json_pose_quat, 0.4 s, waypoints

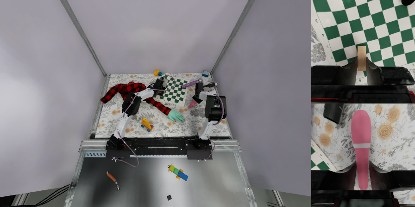R 406 -371 21, 44 -38 -81, -75 -65 -10, 36. L 498 -46 22, 60 -42 -69, -57 -82 1, 25. Camera -184 5 957, 51 1 -86, 0 -100 -2
{"right": {"position": [0.406, -0.371, 0.021], "rotation": [0.084, 0.860, -0.408, 0.296], "gripper": 0.036}, "left": {"position": [0.498, -0.046, 0.022], "rotation": [0.120, 0.877, -0.272, 0.377], "gripper": 0.025}}

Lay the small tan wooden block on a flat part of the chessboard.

{"right": {"position": [0.408, -0.378, 0.022], "rotation": [0.095, 0.857, -0.411, 0.296], "gripper": 0.000}, "left": {"position": [0.497, -0.048, 0.019], "rotation": [0.118, 0.876, -0.278, 0.376], "gripper": 0.000}}
